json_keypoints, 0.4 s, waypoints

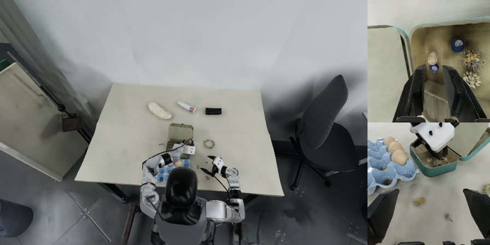R 290 -119 73, 45 84 -31, 88 -47 0, 82. L 410 20 29, 55 -18 -81, -81 11 -57, 22. Camera -145 -5 1119, 56 3 -83, 7 -100 1
{"right": {"points": [236.0, -220.2, 109.7, 244.6, -95.5, 72.8, 334.6, -143.1, 73.2]}, "left": {"points": [343.7, 41.2, 126.4, 393.0, 22.5, 16.7, 426.9, 17.9, 40.6]}}

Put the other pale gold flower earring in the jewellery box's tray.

{"right": {"points": [236.1, -220.2, 109.8, 244.7, -95.5, 72.9, 334.7, -143.1, 73.3]}, "left": {"points": [330.7, 47.2, 185.2, 374.3, 29.7, 72.9, 408.8, 23.2, 94.9]}}
